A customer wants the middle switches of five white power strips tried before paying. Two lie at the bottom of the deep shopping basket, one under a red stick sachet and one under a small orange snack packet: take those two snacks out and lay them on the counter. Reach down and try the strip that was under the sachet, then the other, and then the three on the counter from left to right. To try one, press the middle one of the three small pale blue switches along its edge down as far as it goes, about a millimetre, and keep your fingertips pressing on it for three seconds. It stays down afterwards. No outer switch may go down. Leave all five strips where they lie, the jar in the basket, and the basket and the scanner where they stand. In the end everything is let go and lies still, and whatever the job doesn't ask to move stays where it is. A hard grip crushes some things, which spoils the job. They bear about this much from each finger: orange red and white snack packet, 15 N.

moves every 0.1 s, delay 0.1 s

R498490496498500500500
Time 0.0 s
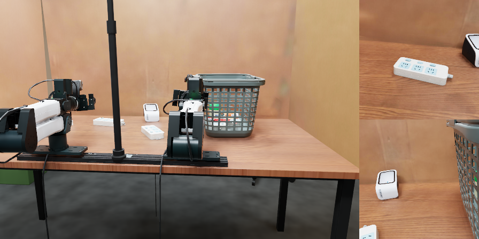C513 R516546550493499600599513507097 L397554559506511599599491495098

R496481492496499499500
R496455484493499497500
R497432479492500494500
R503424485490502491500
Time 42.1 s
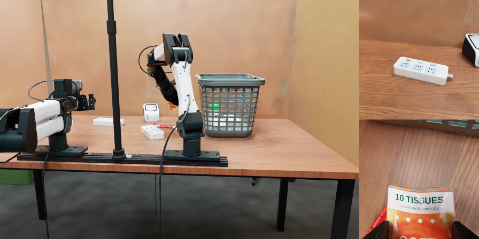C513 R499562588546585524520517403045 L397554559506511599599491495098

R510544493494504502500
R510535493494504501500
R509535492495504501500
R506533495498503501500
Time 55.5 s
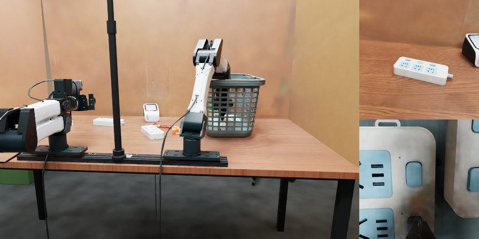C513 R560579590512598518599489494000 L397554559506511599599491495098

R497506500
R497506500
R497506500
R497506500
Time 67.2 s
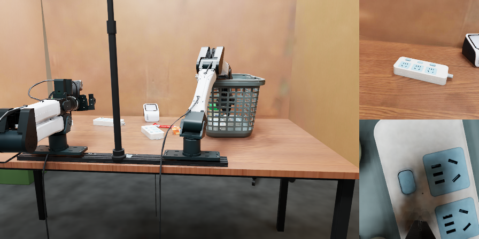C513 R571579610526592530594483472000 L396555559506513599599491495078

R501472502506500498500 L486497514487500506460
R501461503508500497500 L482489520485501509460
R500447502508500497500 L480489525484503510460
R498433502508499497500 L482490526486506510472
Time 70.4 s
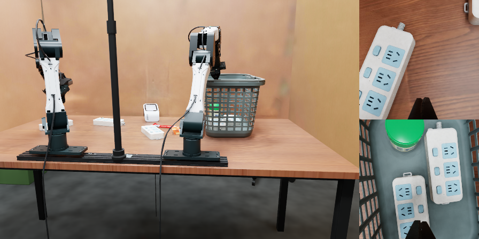C513 R552533599521591535597483485000 L355559600504582557596512476000

R457434487516494498500 L463510528490505507500
R467438491516496498500 L472508519494504506500
R480445493515498498500 L482504511497503505500
R476452492514498498500 L480506512496503505500
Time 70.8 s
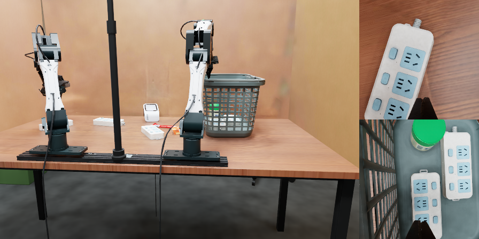C513 R543526597519590538598484490000 L347562607503587549595513471000

R463454488513496498500 L471511519493504505500
R453453483512495499500 L465521523490505506500
R464456484512497499500 L472519516492504505500
R467466484510498499500 L476523513495504505500
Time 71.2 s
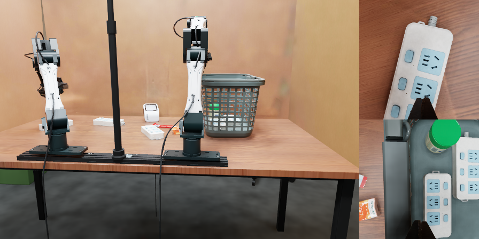C513 R533523596517590541599484495000 L340565613502590543593514467000

R465476484508497499500 L479526511496504504500
R456479484507496499500 L477535511494503504500
R467474488509497500500 L483530506494502503500
R470477489510498500500 L489527500495502501500
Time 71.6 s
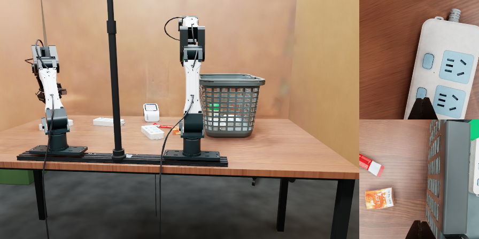C513 R520525592515591538599483502000 L335575618500593537591515462000

R470482488509498500500 L494521498496501500500
R462487487508497500500 L495523498496500499500
R471481490509498501500 L495520498496500499500
R473484491509499501500 L495514499
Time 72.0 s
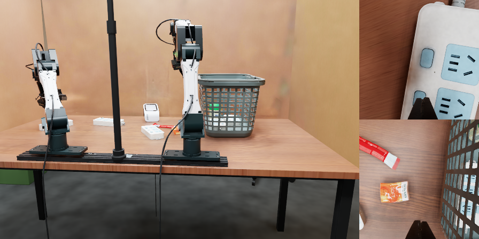C513 R510530589514593535598483507000 L334581617501594533591512461000

R472487491509498501500 L495506500
R464493489508497502500 L495502501
R473486492509498502500 L495503500
R475487492509499502500 L495503500
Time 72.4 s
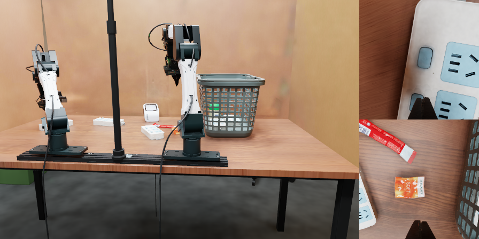C513 R501537587513594532598483512000 L334581617501594533591513461000

R473489493509498502500 L496504499
R466496491508497503500 L497505499
R474489493509498503500 L499503499
R476490493508499503500
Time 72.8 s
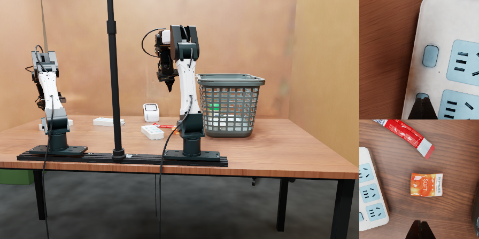C513 R494543585512595530597483515000 L333582617501595532591512461000

R474493494509498503500
R468499493508497503500
R475492495508498503500
R476493496508499504500
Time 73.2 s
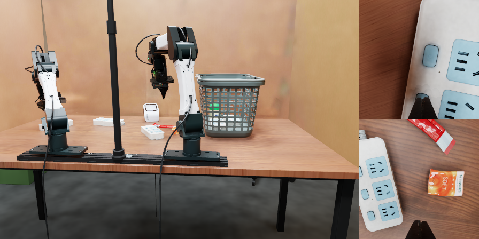C513 R487551582511595528597483519000 L333583617501595532591512461000

R475500497508499504500
R470509494506497503500
R476500496506498503500
R478503498506499503500
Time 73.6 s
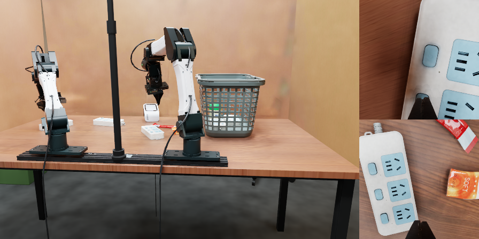C513 R481558580510595528596484522000 L333583617501595532591512461000

R477511499506499503500
R474520496504498503500
R479511497504498502500
R484511499505499503500
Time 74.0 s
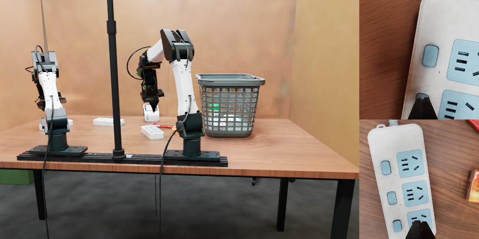C513 R476569577510596526595484525000 L333583617501595532591512461000

R486510502506500504500
R487513501505499503500
R486510501504499502500
R486503502505499503500
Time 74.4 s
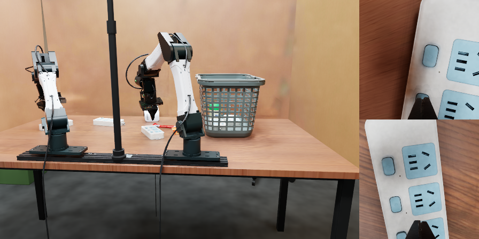C513 R475576577509596526595484525000 L333583617501595532591512461000

R487499503505499503500
R489496503504500502500
R489496504504500502500
R489495504504500502500
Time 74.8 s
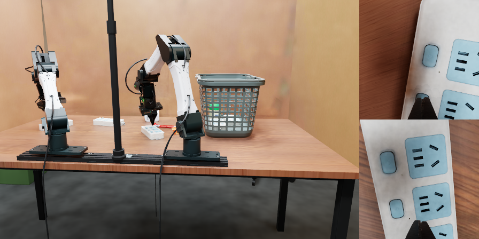C513 R475582576511597524595483526000 L333583617501595532591512461000

R489494504504499502500
R488493505504499502500
R488494505504499502500
R488492505505499502500
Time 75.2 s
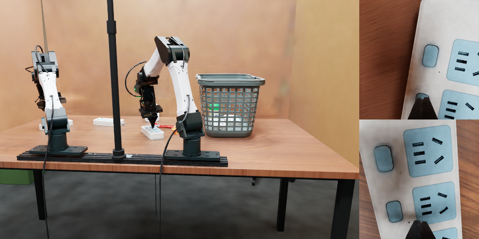C513 R475585575512597521595482526000 L333583617501595532591512461000

R488488506506499503500
R487486507506499503500
R487486507506499503500
R487486507506499503500
R487486507506499503500
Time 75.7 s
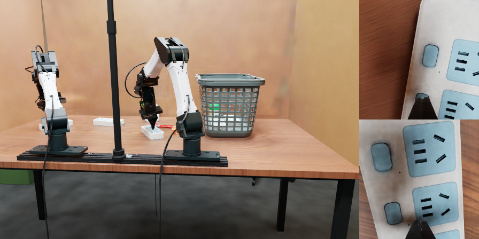C513 R475586575513597521595482526000 L333583617501595532591512461000

R489486507506500503500
R493486507505500503500
R495487507505501502500
R496487507504500502500
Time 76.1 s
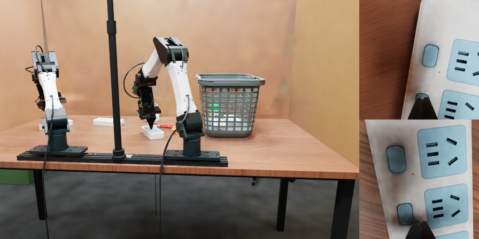C513 R473586575512597522595482527000 L333583617501595532591512461000

R497488507504500502500
R498489505503500502500
R499493503
R500497501
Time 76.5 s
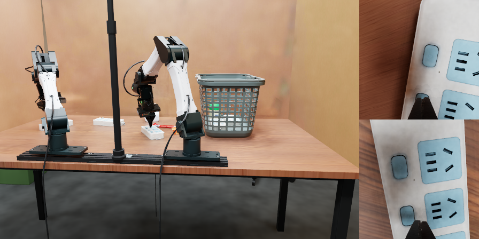C513 R472583576510596525595483526000 L333583617501595532591512461000

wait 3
L498502501
L496504502
L494505503
L494505503
L496507502
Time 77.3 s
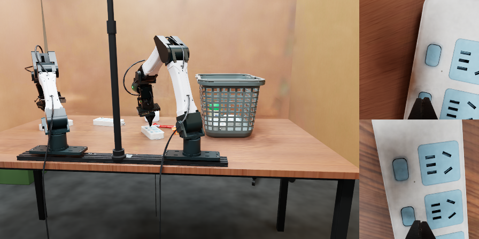C513 R472582577510596526595483526000 L332582617501595533591513461000

L498510501
L499511501
L499511501
L500511501
L500509500
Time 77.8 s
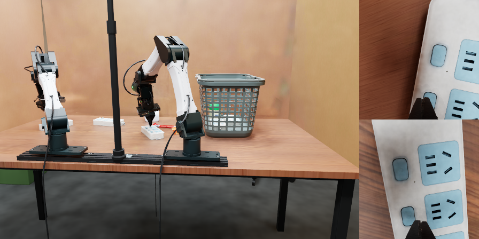C513 R472582577510596526595483526000 L332583617501595532591513461000

L500504501
hold
hold
hold
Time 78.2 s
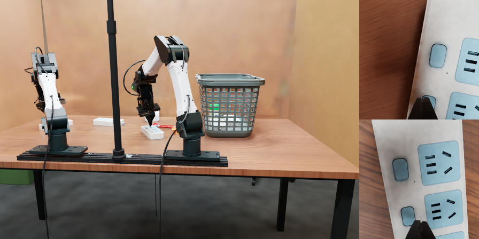C513 R472582577510596526595483526000 L332584617501595532591512461000

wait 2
L500501500
L500503500
L501505500499500499500
L501508499
L501508499
L501506499
L502507498499500498500
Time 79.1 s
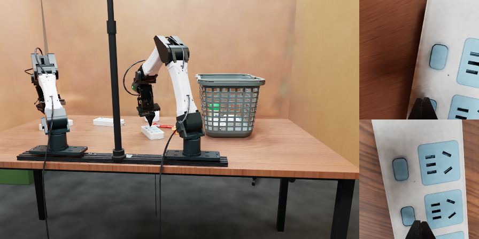C513 R472582577510596526595483526000 L332585617501595531591512461000

L502510497498500498500
L502509496
L502508497
L502508497
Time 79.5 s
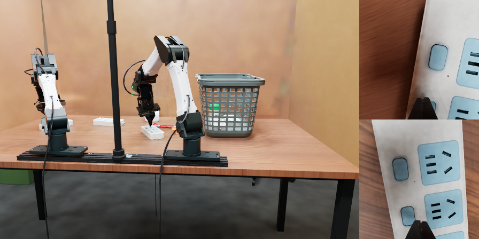C513 R472582577510596526595483526000 L332586617502595531591511461000

L502508497
L502508497
L502508497
L502508497
L502507497
L502507497
L502507497
L502507497
L502507497
L502507497
L502507497
L502507497
L502507497
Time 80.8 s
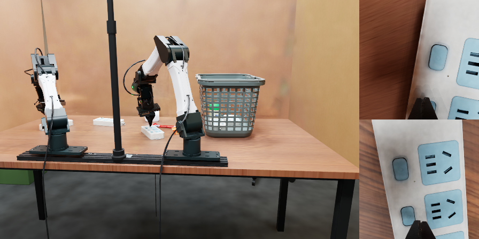C513 R472582577510596526595483526000 L332586617502595531591511461000

L502507497
L502507497
L502507497
L502507497
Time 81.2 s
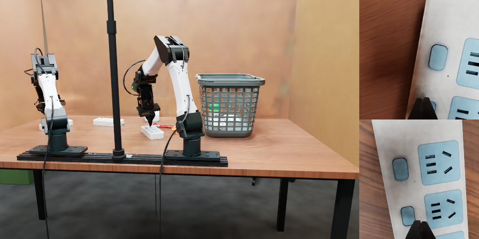C513 R472582577510596526595483526000 L332586617502595531591511461000

L502507497
L502507497
L502507497
L502507497
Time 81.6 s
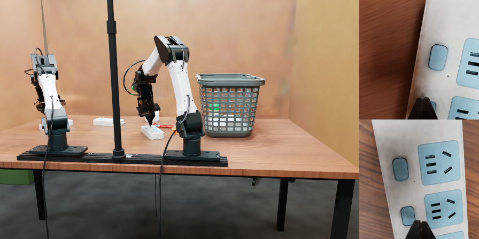C513 R472582577510596526595483526000 L332586617502595531591511461000

L502507497
L502507497
L502507497
L502507497
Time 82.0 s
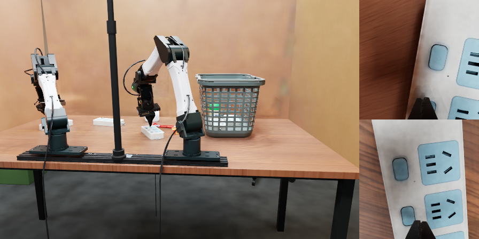C513 R472582577510596526595483526000 L332586617502595531591511461000

L502507497
L502507497
L502507497
L502507497
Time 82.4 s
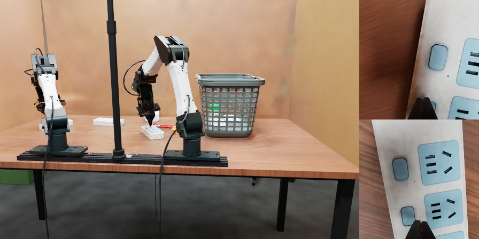C513 R472582577510596526595483526000 L332586617502595531591511461000

L502507497
L502507497
L502507497
L502507497
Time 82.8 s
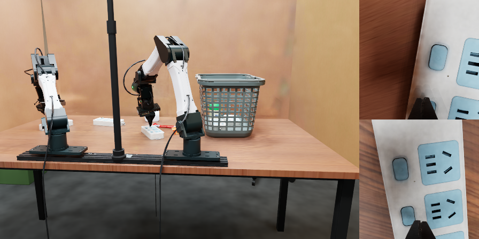C513 R472582577510596526595483526000 L332586617502595531591511461000

L502507497
L502507497
L502507497
L502507497
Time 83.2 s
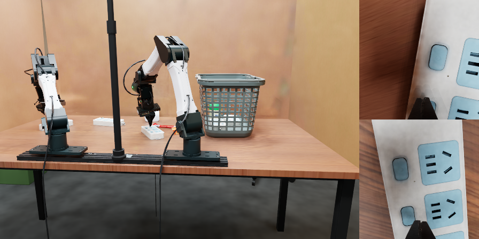C513 R472582577510596526595483526000 L332586617502595531591511461000

L502507497
L502507497
L502507497
L501497498500500500500
L500487500502500501500
L499475501504500503500
L498464503506500504500
L511452509506496504500
L524441514505492504500
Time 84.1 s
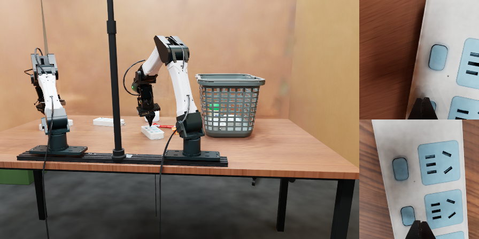C513 R472582577510596526595483526000 L332586617502595531591511461000

L534438519505487504500
L528439523509490506500
L527439526511488506500
L526441523510485506500
